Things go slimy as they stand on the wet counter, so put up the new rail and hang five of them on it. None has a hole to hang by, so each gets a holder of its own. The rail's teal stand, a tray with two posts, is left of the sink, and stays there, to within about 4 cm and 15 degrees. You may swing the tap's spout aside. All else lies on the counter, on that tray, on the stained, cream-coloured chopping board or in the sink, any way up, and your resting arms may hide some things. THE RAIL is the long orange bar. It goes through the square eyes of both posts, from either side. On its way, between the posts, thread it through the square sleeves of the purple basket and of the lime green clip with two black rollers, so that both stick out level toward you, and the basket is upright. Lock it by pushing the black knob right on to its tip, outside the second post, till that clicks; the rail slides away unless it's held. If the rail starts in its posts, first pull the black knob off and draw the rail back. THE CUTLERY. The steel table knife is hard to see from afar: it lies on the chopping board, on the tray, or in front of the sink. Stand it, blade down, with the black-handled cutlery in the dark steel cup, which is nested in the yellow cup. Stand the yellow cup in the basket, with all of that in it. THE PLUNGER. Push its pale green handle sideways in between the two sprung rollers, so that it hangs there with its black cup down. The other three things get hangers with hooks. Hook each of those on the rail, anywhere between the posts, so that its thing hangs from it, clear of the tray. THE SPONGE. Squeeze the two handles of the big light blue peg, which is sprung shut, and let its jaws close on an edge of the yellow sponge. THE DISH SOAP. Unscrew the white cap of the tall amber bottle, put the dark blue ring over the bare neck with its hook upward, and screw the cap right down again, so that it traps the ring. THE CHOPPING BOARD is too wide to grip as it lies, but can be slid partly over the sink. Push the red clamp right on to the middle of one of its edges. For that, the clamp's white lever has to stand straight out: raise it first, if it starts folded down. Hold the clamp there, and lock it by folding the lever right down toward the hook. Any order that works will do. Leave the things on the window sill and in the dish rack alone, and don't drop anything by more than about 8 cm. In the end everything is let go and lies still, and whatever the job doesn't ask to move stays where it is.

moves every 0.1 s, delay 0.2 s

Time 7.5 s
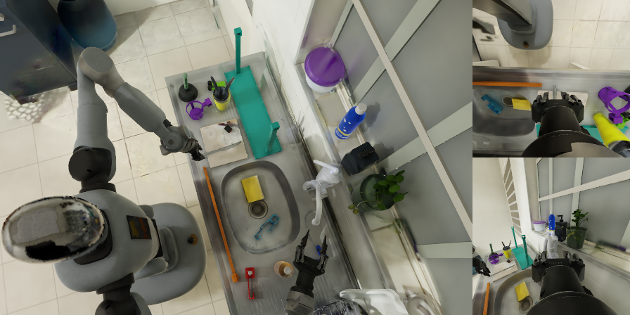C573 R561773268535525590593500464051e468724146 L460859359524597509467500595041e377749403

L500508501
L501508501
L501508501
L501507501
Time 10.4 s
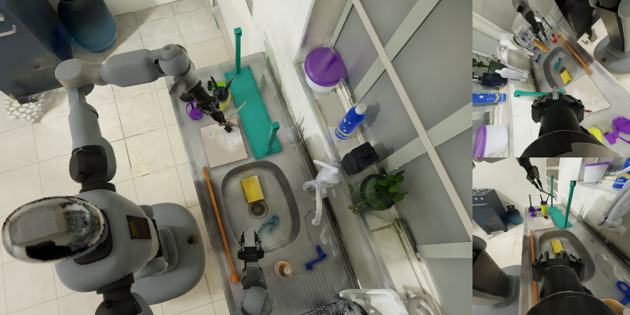C573 R506827274495565576600499506037e476723154 L487798372556569454425566507016e357763398

R458550502496490500500e523520519 L513453537474479498490
R459549501497490500500 L509458540473480498490
R459550499496490500500 L506462543473480499490
R475530498497495501500 L501469547473479501490
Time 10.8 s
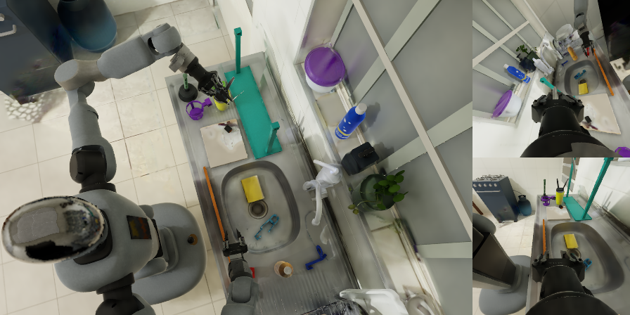C573 R489847276485569571598499521037e486729162 L493778385572548449431560459016e355766397

R492509499 L496474548473480501490
L488485550474479503490
L483492550475478504490
L476501548475478505490
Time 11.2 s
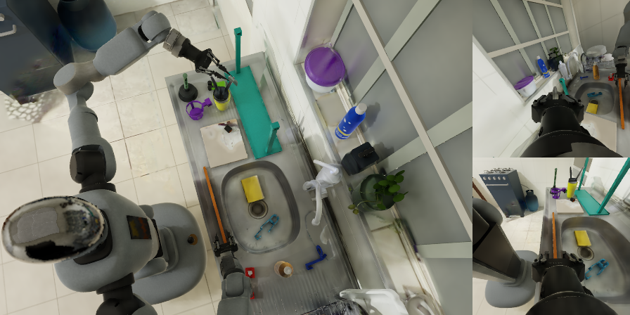C573 R481857275480571567596500528037e491733167 L493767403585531457448533421016e352771395

L470509547476478506490
L481505527487487503490
L495499506497497500490e495497498
L501496498e498492502
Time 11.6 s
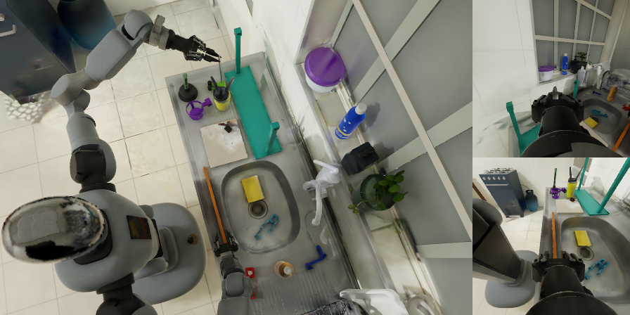C573 R481857275480571567596500528037e491733168 L483770422593526475475499403016e346780389

L501498500
L501497500
L501497500
L500498500
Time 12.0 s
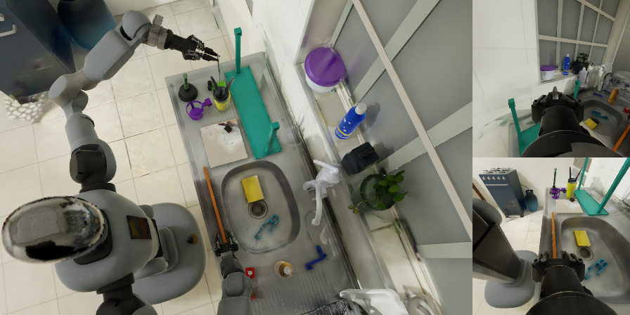C573 R481857276480571567596500528037e491733168 L483770423594526476476497403016e345779389

hold
hold
hold
hold
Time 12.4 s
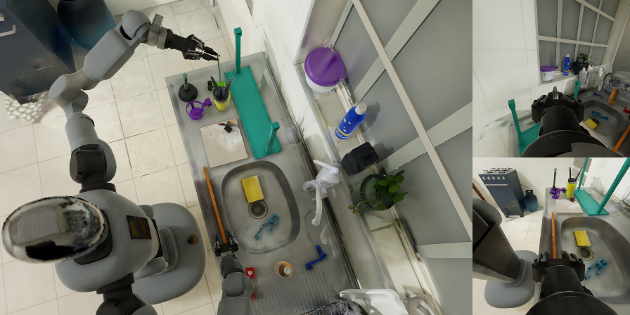C573 R481857276481571567596500528037e491733168 L483769423594526476476498403016e345780389

hold
L498511501
L496523501
L495533502500500501490
L496532501
L497530500
L498531501e493500495
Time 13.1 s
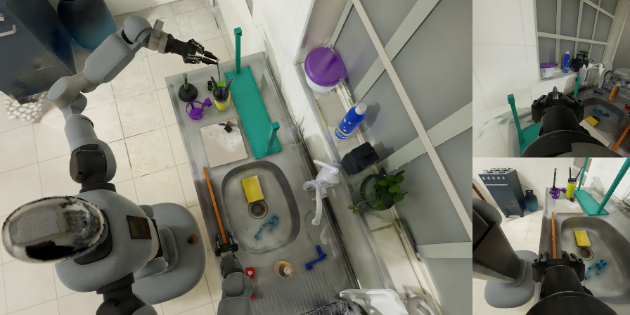C573 R481857276480571567596500528037e491733168 L482777423594526476475499403016e343781387

L499519501e495497498
L499517501
L499517501
L498520501
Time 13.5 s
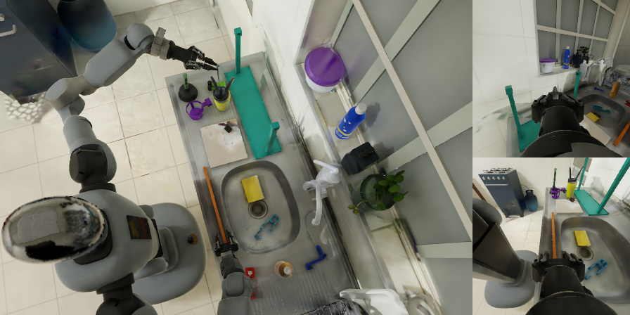C573 R481857276480571567596500528037e491733168 L481787423593526476475499403016e341781386

L499512501
L499510500
L499510501
L499511501
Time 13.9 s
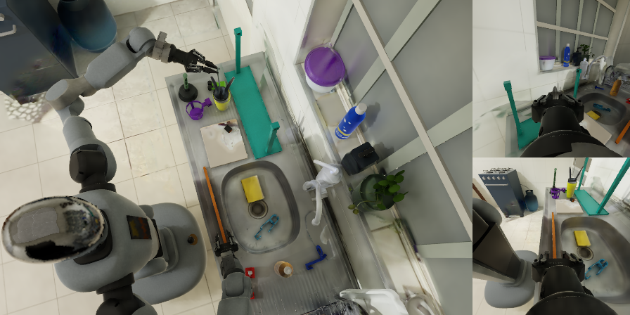C573 R481857276480571567596500528037e491733168 L481792423593526476475499403016e341782385

L500509501
L500509501
L499509501
L499509501
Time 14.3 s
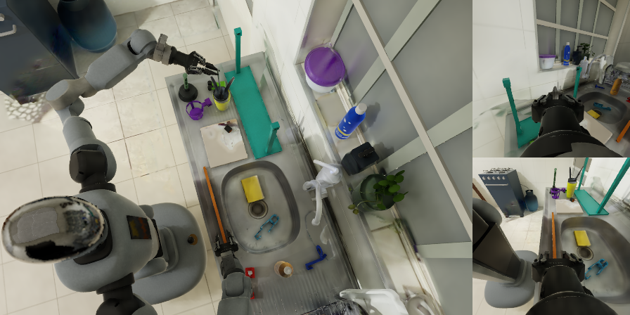C573 R481857276481571567596500528037e491733168 L481795423593526476475499403016e341782385

L499506501
L499503501
hold
hold
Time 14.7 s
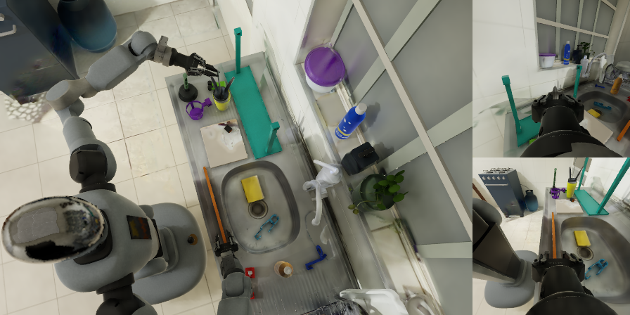C573 R481857276481571567596500528037e491733168 L481797423593526476475498403016e340783385

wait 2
L500503500
L500506500
L500506500
L500506501
L500507501
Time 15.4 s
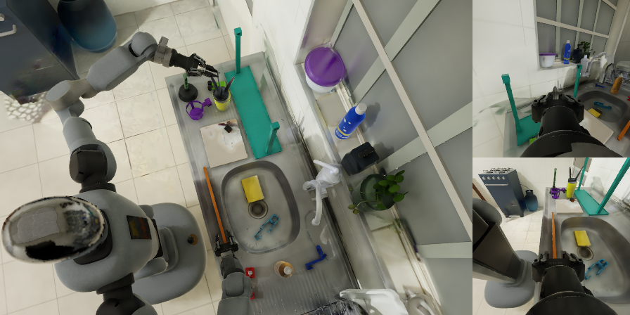C573 R481857276481571567596500528037e491733168 L481799423593526476475498403016e340783385

L500506500
L500506500
L500506500
L500506500
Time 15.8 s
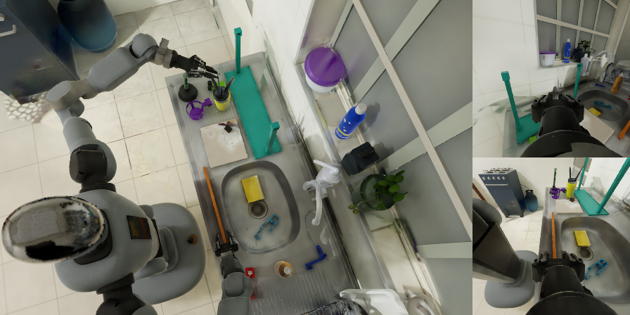C573 R481857276481571567596500528037e491733168 L481802423593526476475498403016e340783384

L500506501
L500507501
L499506500
L500506500
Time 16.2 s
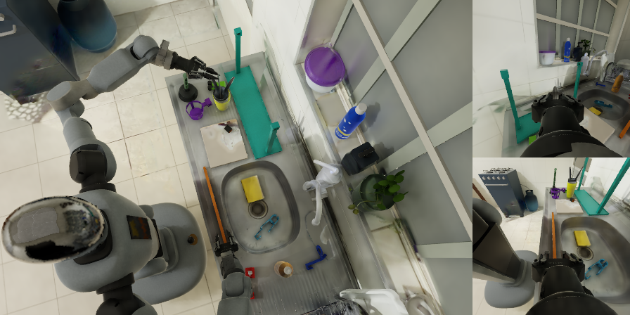C573 R481857276481571567596500528037e491733168 L481804423593526476475498403016e340784384

L500507500
L500506501
L500506501
L500508501
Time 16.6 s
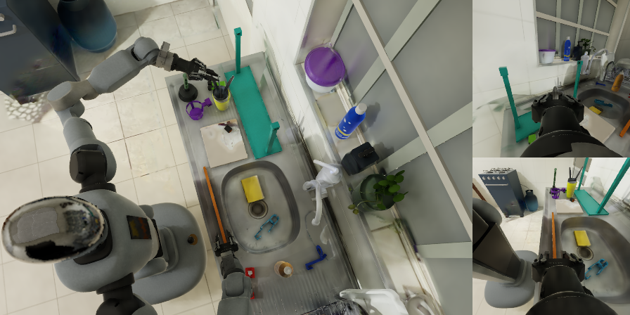C573 R481857276481571567596500528037e491733168 L481806423593526476475498403016e340784384

L499507501
L499507501
L500507500
L500506500
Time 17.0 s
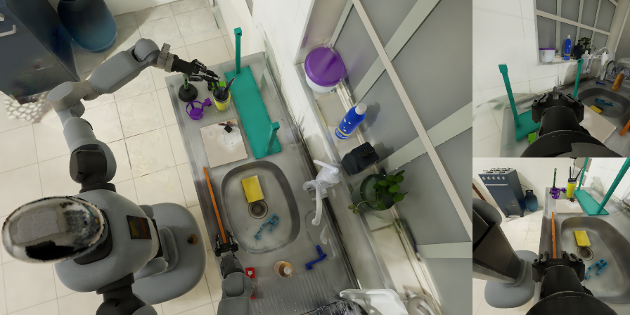C573 R481857276481571567596500528037e491733168 L481809423593526476475498403016e341784384

L500506501
L500507501
L500506501
L500505500
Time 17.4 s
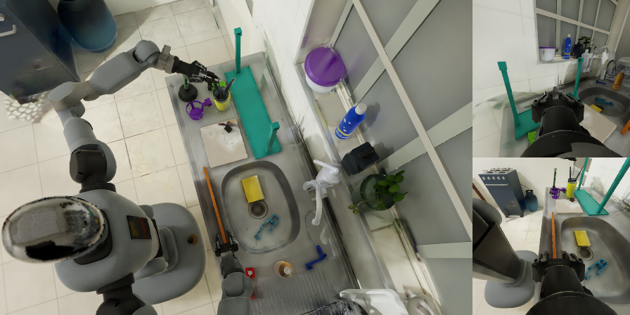C573 R481857276481571567596500528037e491733168 L481811423593526476475498403016e341784384

L500506500
L500506500
L500506501
L500507501
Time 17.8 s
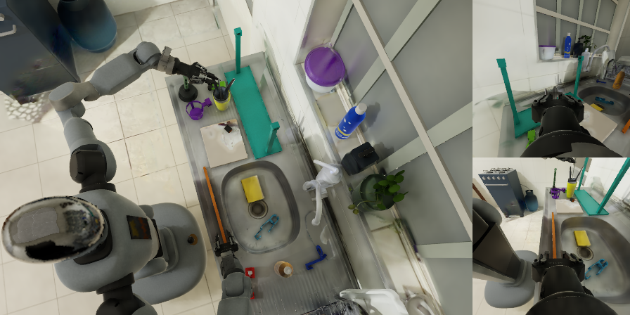C573 R481857276481571567596500528037e491733168 L481814423593526476475498403016e341785384

L500506500
L500506500
L500506500
L499506501
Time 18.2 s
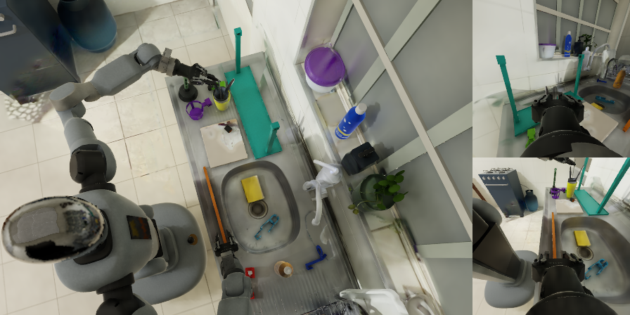C573 R481857276481571567596500528037e491733168 L481816423593526476475498403016e341785384

L500503501
hold
hold
hold
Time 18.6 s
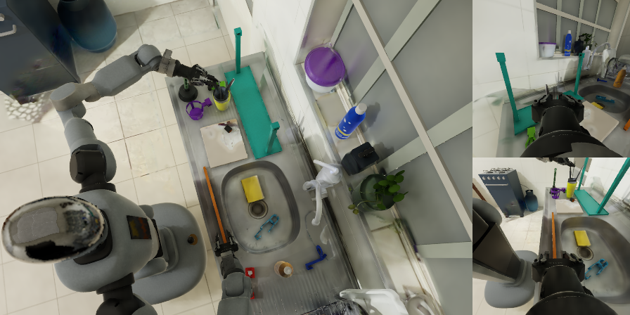C573 R481857276481571567596500528037e491733168 L481818423593526476476498403016e341785384

hold
L500499500500500500515
L499499500500500500515
L499499500500500500512
hold
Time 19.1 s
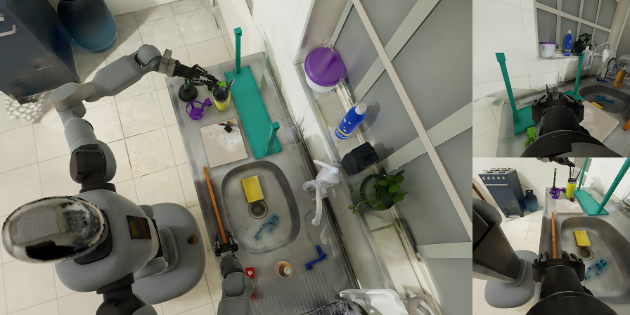C573 R481857276481571567596500528037e491733168 L481818423593526476476498403022e341785384

L490487501
L481473504
L486471520500501501509
L493477534499503504509
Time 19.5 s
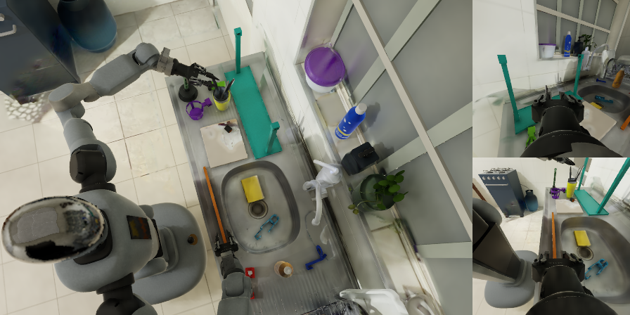C573 R481857276481571567596500528037e491733168 L478814424593526476475498403029e341784384

L502487553500503507506
L508496563500503509500
L508522560504499517500
L505542556510495525500
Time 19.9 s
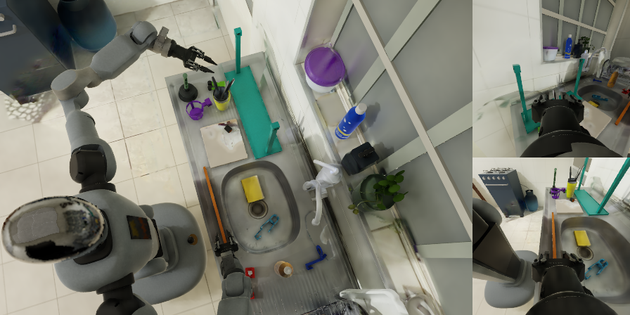C573 R481857276481571567596500528037e491733168 L478806437590532469469495405038e350773393

L498556532508493527500
L492563516507491528500
L487566495504489527500
L489558484503489527500
